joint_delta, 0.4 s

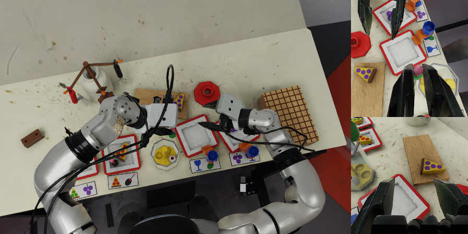R joints -29 -72 23 3 53 8 52, 304 -152 101, 40 79 -47, 88 -47 -3, 45. L joints -95 41 -63 6 -47 41 -61, 263 -57 168, -19 -65 -74, -96 28 0, 9. Camera 68 -26 935, 28 -6 -96, -20 -98 0

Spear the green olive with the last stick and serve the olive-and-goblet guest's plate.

R446540523622457534453501 L513372527542455629693494
